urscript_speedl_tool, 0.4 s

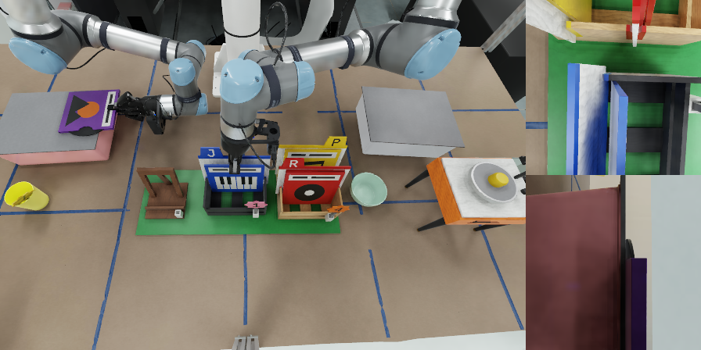R -493 689 564, -99 -1 -11, 1 -100 0, 10. L -58 627 313, -11 99 -9, 2 -9 -100, 6. Camera 801, 4 91 42, 100 -4 0

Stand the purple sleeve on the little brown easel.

speedl(in_tool([0.000, 0.006, -0.001, 0.00, 0.00, 0.00]), a=5) # right
rq_move(255) # right
speedl(in_tool([0.000, 0.000, 0.000, 0.00, 0.00, 0.00]), a=5) # left
rq_move(248) # left
